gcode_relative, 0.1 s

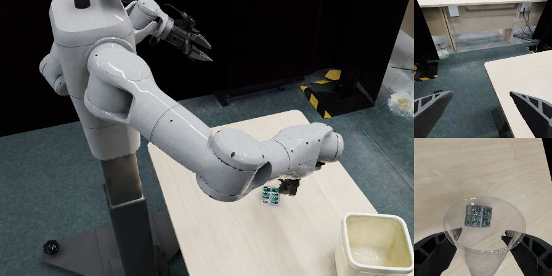R 414 -214 129, -8 44 -90, 35 85 39, 60. L 360 298 254, 79 -23 -56, -28 -96 0, 79. Camera -54 -961 1083, 23 70 -68, 95 -31 0

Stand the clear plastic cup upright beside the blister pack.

T1 G91 G1 X-3.8 Y4.7 Z0.2 A1.5 B2.4 C-2.7 S58.2
